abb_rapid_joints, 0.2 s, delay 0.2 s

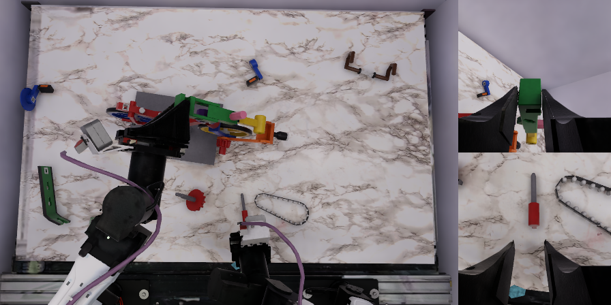R joints 73 83 47 -31 40 58, 164 -52 65, 68 9 -73, 12 -99 -1, 36. L joints -33 82 62 20 -26 -59, 426 86 319, 99 -12 -1, -6 -52 85, 24. Camera 301 0 853, 8 -1 -100, 0 -100 1
T_ROB_R: MoveAbsJ [72.6,83.5,47.3,-31.5,39.5,57.6], vmax, fine, tool0;
T_ROB_R: g_MoveTo 35.8;
T_ROB_L: MoveAbsJ [-32.8,82.3,61.9,20.1,-25.5,-58.9], vmax, fine, tool0;
T_ROB_L: g_MoveTo 24.4;

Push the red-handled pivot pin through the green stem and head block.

T_ROB_R: MoveAbsJ [68.6,87.7,45.3,-23.0,38.1,52.2], vmax, fine, tool0;
T_ROB_R: g_MoveTo 36.2;
T_ROB_L: g_MoveTo 0.1;
